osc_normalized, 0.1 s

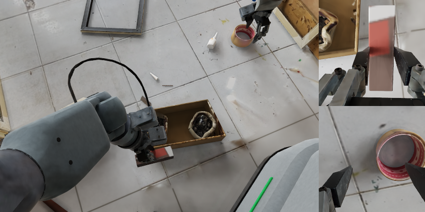R 326 -560 82, 0 1 -100, 77 -64 -1, 74. L 323 43 111, -31 -14 -94, -78 60 17, 32. Camera 219 147 864, 23 -30 -93, -78 -62 0

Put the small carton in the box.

[0.000, 0.000, 0.000, 0.000, 0.000, 0.000, -0.45, -0.002, -0.089, 0.022, 0.008, 0.021, -0.014, 1.00]
